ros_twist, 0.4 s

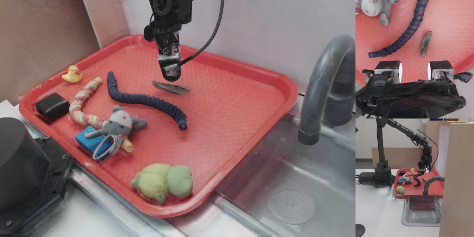R 264 -54 87, -1 -2 -100, 68 73 -2, 36. Camera 16 -388 323, 44 62 -65, 71 -68 -18

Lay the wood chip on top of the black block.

twist: {linear: {x: 0.030, y: -0.006, z: -0.072}, angular: {x: 0.01, y: 0.02, z: -0.27}}
gripper: {position: 0.036}
